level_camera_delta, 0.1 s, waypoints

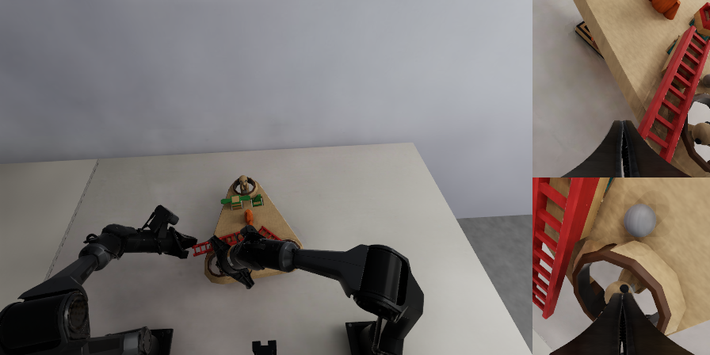R -140 756 284, -45 87 22, 62 48 -62, 0. L -238 746 350, 64 70 32, 70 -35 -63, 0. Camera 887, -2 79 62, 100 3 0

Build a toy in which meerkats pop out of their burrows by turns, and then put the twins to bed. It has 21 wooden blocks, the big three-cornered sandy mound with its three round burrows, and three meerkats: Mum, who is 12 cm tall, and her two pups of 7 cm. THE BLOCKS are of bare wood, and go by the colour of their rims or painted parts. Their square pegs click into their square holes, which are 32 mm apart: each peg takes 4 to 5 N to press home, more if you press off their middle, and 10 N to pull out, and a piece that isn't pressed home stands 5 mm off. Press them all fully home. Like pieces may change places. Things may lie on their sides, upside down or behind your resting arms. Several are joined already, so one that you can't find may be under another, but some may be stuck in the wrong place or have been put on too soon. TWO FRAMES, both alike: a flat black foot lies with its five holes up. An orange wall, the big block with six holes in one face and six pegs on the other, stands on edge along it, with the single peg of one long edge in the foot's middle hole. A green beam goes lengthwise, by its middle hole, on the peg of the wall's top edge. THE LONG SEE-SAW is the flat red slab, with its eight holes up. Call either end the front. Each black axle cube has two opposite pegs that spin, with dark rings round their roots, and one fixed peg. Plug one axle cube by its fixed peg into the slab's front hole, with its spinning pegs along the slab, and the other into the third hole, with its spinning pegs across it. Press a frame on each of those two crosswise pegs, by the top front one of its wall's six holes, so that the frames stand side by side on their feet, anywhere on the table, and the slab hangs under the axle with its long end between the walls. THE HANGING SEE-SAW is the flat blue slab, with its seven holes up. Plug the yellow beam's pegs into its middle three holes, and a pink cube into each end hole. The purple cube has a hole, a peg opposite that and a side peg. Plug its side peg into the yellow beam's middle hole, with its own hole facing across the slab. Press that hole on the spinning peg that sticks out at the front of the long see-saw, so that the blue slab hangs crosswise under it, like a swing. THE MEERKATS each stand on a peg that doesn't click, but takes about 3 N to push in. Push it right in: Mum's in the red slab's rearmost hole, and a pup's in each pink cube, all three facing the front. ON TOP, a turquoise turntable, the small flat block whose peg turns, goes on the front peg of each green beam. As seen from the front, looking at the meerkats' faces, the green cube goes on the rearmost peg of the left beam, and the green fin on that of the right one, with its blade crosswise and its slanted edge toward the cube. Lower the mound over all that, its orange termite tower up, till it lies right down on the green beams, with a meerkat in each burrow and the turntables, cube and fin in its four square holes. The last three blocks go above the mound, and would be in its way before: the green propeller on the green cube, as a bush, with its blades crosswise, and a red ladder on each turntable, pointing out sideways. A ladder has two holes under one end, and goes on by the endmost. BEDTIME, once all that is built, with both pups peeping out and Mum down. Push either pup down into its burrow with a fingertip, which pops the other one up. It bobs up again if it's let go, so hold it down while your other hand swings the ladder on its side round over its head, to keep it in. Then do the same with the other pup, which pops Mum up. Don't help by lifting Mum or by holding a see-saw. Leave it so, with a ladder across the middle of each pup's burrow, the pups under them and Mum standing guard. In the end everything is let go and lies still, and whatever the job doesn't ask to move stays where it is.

R501502500500499499500 L500499501500501500500
